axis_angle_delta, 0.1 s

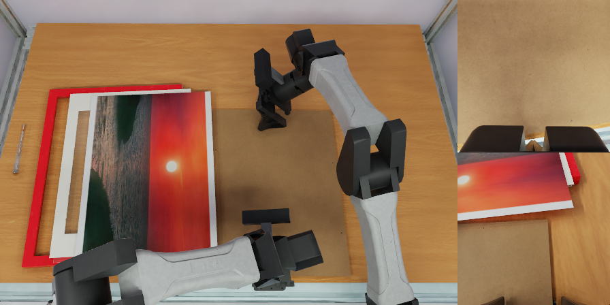R 480 -92 17, -8 71 -70, 99 0 -12, 71. L 77 -105 13, 11 -21 -97, 0 -98 21, 0. Camera 18 5 843, 40 -1 -92, 0 -100 2

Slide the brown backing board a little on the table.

right position: 0.0 -0.1 -0.8; rotation: -0.03 1.00 -0.01 0.4
left position: 0.2 0.1 0.1; rotation: -0.22 0.92 -0.31 1.4
